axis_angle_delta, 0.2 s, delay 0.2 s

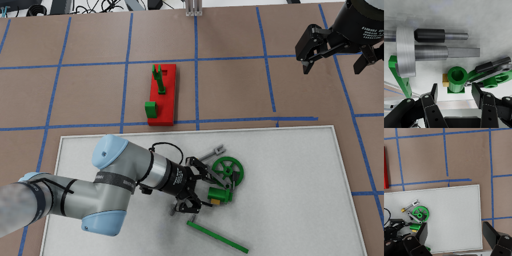R 474 -250 362, 3 -2 -100, -7 -100 2, 88. L 315 -29 48, -17 -70 -69, 97 -24 1, 59. Camera 176 -4 792, 41 2 -91, -2 -100 -4

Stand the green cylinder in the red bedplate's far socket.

left position: -0.1 -0.7 -0.7; rotation: 0.31 0.88 0.36 0.2; gripper: 5.9
